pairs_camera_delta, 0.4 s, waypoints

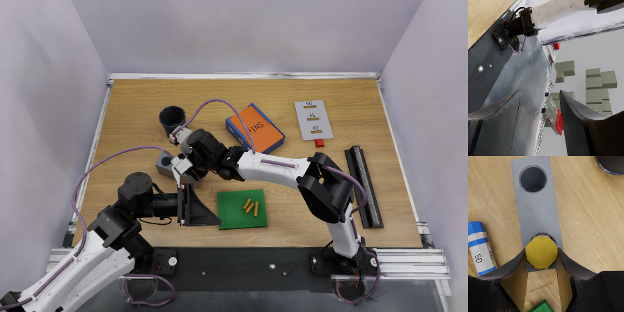R -140 34 984, -67 -3 75, 52 -74 43, 30. L -46 151 747, 98 -1 18, 17 -18 -97, 45. Camera 979, -1 -49 -87

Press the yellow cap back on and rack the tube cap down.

R: position x=+0 y=+8 z=+11 rotation rx=-0.7 ry=+0.3 rz=-0.8 grip=-30 | L: position x=+0 y=+0 z=+0 rotation rx=-0.1 ry=+0.0 rz=+0.0 grip=+1
